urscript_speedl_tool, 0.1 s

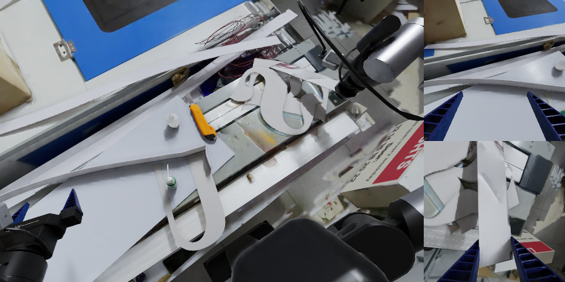R 409 668 387, 5 96 28, 59 -26 76, 48. L -369 554 35, -23 58 78, 96 -1 29, 103. Camera 784, 0 95 30, 100 0 0

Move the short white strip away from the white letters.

speedl(in_tool([-0.219, -0.056, -0.055, -0.16, -0.04, 0.04]), a=5) # right
rq_move(242) # right
speedl(in_tool([0.000, 0.000, 0.000, 0.00, 0.00, 0.00]), a=5) # left
rq_move(0) # left
